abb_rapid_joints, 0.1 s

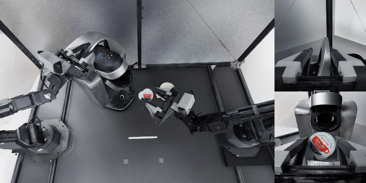R joints 0 -2 44 44 -57 -31, 119 -20 278, 57 82 6, 82 -57 -1, 49. L joints 24 -33 45 -59 -35 60, 252 178 400, 82 -57 9, -57 -82 -4, 28. Camera -143 18 841, 44 0 -90, -3 -100 -2
T_ROB_R: MoveAbsJ [0.4,-1.7,44.3,44.4,-56.7,-31.2], vmax, fine, tool0;
T_ROB_R: g_MoveTo 49.2;
T_ROB_L: MoveAbsJ [24.5,-32.5,45.4,-59.5,-35.3,60.0], vmax, fine, tool0;
T_ROB_L: g_MoveTo 28.3;

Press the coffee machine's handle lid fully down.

T_ROB_R: MoveAbsJ [0.0,-1.5,44.9,44.4,-56.6,-31.3], vmax, fine, tool0;
T_ROB_R: g_MoveTo 38.6;
T_ROB_L: MoveAbsJ [28.8,-33.6,47.7,-53.4,-32.2,49.5], vmax, fine, tool0;
T_ROB_L: g_MoveTo 28.1;
